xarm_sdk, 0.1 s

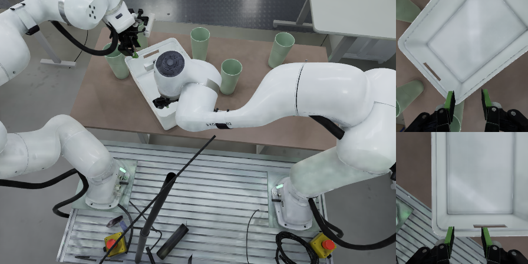R 219 131 186, 27 9 -96, 60 -79 10, 42. L 380 287 266, 9 -17 -98, -100 1 -9, 42. Camera -270 2 974, 43 3 -90, 10 -100 2
right.set_servo_cartesian([219.0, 130.7, 186.5, 174.1, -15.7, 39.0])
right.set_gripper_position(428)
left.set_servo_cartesian([379.8, 286.6, 265.8, -174.6, -9.8, -91.8])
left.set_gripper_position(426)

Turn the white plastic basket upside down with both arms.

right.set_servo_cartesian([207.9, 152.6, 186.6, 174.2, -15.0, 38.4])
right.set_gripper_position(427)
left.set_servo_cartesian([379.7, 286.6, 265.6, -174.7, -9.8, -91.8])
left.set_gripper_position(424)
